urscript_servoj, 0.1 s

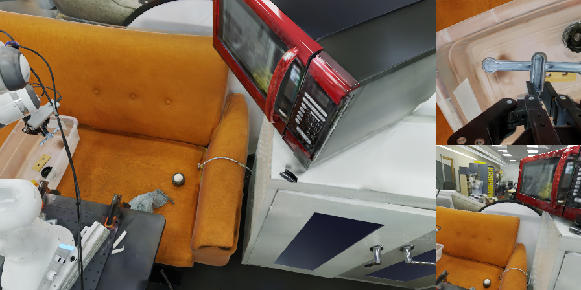R joints 21 62 14 -99 -25 157 -26, 478 368 235, -6 4 -100, -97 25 6, 13. Camera -107 -520 1339, 51 10 -85, 19 -98 0
servoj([0.3578, 1.0872, 0.2511, -1.7327, -0.4373, 2.7385, -0.4486])
rq_move(216)

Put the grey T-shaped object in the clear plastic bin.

servoj([0.4031, 1.1779, 0.2352, -1.6110, -0.4558, 2.6995, -0.4703])
rq_move(254)
